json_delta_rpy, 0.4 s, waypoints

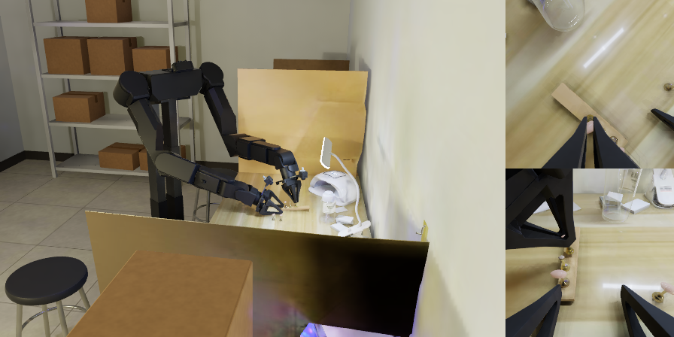R 620 87 19, 69 61 -38, 66 -75 -1, 61. L 644 148 46, 46 -5 -89, -11 -99 0, 6. Camera 1806 -1099 797, -71 62 -34, 66 75 0

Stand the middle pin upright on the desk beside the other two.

{"right": {"position": {"x": 0.2, "y": -2.8, "z": -4.0}, "rotation": {"roll": -0.8, "pitch": 1.0, "yaw": -0.3}}, "left": {"position": {"x": 0.0, "y": 0.0, "z": 26.0}, "rotation": {"roll": -0.1, "pitch": -4.0, "yaw": 0.1}, "grip": 0.00}}
